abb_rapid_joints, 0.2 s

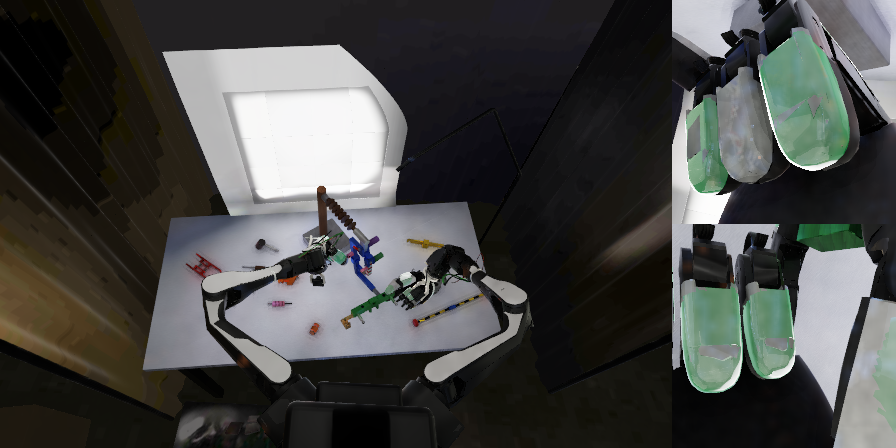R joints -31 -65 85 40 -66 2, 336 -112 124, 15 99 -7, 13 5 99, 27, tips 45 103 74, 49 50 78, 24 79 11, 36 79 -5, 51 78 -21. L joints 13 -72 59 45 57 -54, 449 34 135, 13 -84 -52, 70 45 -55, 0, tips 22 -88 63, 22 -60 66, 16 -78 7, 32 -76 -5, 50 -74 -17. Camera -192 45 1306, 56 2 -83, 3 -100 0
T_ROB_R: MoveAbsJ [-31.3,-64.7,85.3,39.7,-66.4,1.8], vmax, fine, tool0;
T_ROB_R: g_MoveTo 27.3;
T_ROB_R: Set_thumb [44.6,102.9,73.5];
T_ROB_R: Set_index [49.3,49.7,78.4];
T_ROB_R: Set_middle [24.3,78.9,10.7];
T_ROB_R: Set_ring [36.1,79.1,-5.5];
T_ROB_R: Set_little [50.8,77.7,-20.7];
T_ROB_L: MoveAbsJ [13.3,-71.5,59.1,45.4,56.5,-54.5], vmax, fine, tool0;
T_ROB_L: g_MoveTo 0.0;
T_ROB_L: Set_thumb [21.8,-88.5,63.4];
T_ROB_L: Set_index [21.5,-59.8,65.6];
T_ROB_L: Set_middle [15.9,-77.6,7.0];
T_ROB_L: Set_ring [32.4,-76.4,-5.2];
T_ROB_L: Set_little [49.5,-74.3,-17.5];

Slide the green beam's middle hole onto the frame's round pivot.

T_ROB_R: MoveAbsJ [-32.0,-62.1,83.0,39.8,-66.2,1.7], vmax, fine, tool0;
T_ROB_R: g_MoveTo 6.7;
T_ROB_R: Set_thumb [44.6,103.1,73.6];
T_ROB_R: Set_index [49.3,49.6,78.5];
T_ROB_L: MoveAbsJ [13.8,-70.2,54.9,49.1,60.3,-62.4], vmax, fine, tool0;
T_ROB_L: g_MoveTo 9.9;
T_ROB_L: Set_thumb [21.7,-89.9,63.9];
T_ROB_L: Set_index [21.6,-58.7,66.2];
